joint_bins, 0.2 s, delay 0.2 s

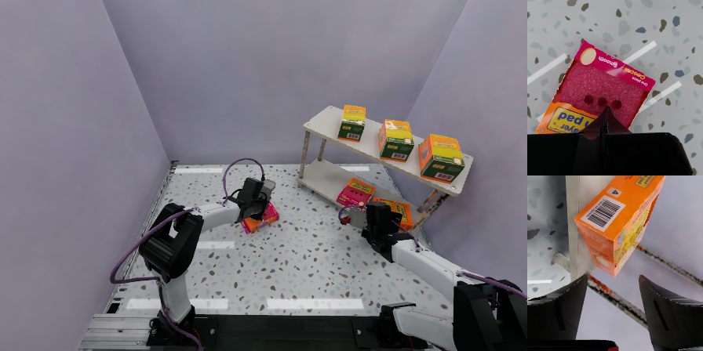R joints 8 69 31 -4 37 -74, 303 -398 122, 66 -53 -54, 55 -15 82, 67. L joints -30 106 65 -6 1 2, 398 74 55, 59 -36 -73, -53 -85 -1, 0. Camera -120 45 809, 70 2 -72, 1 -100 -2

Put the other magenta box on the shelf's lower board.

128 128 128 128 128 128 196 127 121 137 112 128 128 0
